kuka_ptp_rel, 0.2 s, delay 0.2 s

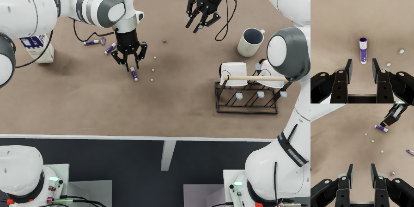R joints -5 34 17 -80 29 82 -130, 541 -161 147, -57 49 -65, 66 75 -1, 33. L joints 1 23 -40 -110 -4 113 -51, 425 62 50, -39 -12 -92, 31 -95 -1, 36. Camera -146 -27 998, 40 0 -91, 2 -100 1

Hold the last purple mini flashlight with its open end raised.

R: GRIP(32.4)
L: PTP_REL {A1 0.07, A2 0.02, A3 -0.05, A4 0.05, A5 -0.08, A6 -0.10, A7 0.01}
